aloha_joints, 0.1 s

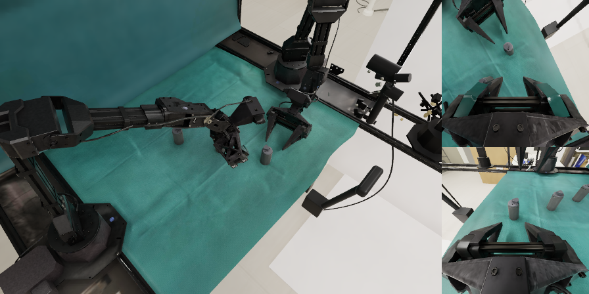R joints 48 20 61 43 -63 -6, -178 -134 37, -12 93 -34, 99 13 0, 59. L joints -17 7 17 -7 38 16, -153 28 129, -22 -42 -88, -88 48 -1, 53. Camera -445 408 775, 42 -44 -80, -73 -69 0
[-0.298, 0.120, 0.301, -0.125, 0.662, 0.272, 0.71, 0.845, 0.348, 1.070, 0.754, -1.104, -0.109, 0.79]

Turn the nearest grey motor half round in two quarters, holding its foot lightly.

[-0.285, 0.245, 0.087, -0.127, 0.767, 0.312, 0.72, 0.845, 0.348, 1.070, 0.754, -1.104, -0.109, 0.80]
